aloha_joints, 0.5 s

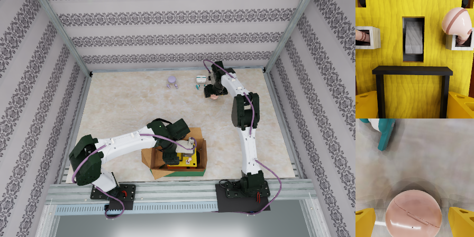R joints 9 144 126 -57 0 1, 535 -213 20, 24 5 -97, 16 -99 -1, 70. L joints -58 90 68 -56 7 30, 142 18 114, -1 -22 -97, -100 3 0, 62. Camera -151 2 956, 49 0 -87, -2 -100 -1
[-1.012, 1.575, 1.189, -0.972, 0.115, 0.532, 0.66, 0.158, 2.520, 2.197, -1.000, -0.002, 0.009, 0.75]

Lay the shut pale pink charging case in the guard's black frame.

[-1.013, 1.578, 1.155, -0.930, 0.120, 0.534, 0.22, 0.158, 2.520, 2.197, -1.000, -0.002, 0.009, 0.75]
